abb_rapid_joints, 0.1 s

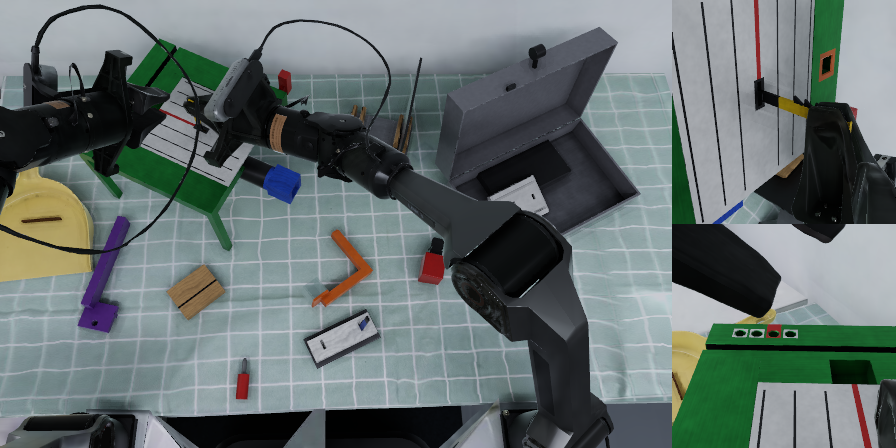R joints 39 123 -94 -68 -27 58, 423 170 220, 39 89 -24, 91 -41 0, 2. L joints 1 79 -66 -41 43 -40, 386 203 279, 64 -42 -64, 57 -30 77, 20. Camera 0 2 847, 37 -3 -93, -1 -100 3
T_ROB_R: MoveAbsJ [39.1,123.4,-94.1,-67.7,-27.4,58.4], vmax, fine, tool0;
T_ROB_R: g_MoveTo 2.1;
T_ROB_L: MoveAbsJ [0.9,78.8,-66.0,-41.4,43.1,-39.9], vmax, fine, tool0;
T_ROB_L: g_MoveTo 19.7;

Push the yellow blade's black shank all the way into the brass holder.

T_ROB_R: MoveAbsJ [38.7,124.2,-93.1,-65.4,-28.5,56.1], vmax, fine, tool0;
T_ROB_R: g_MoveTo 0.0;
T_ROB_L: g_MoveTo 19.8;
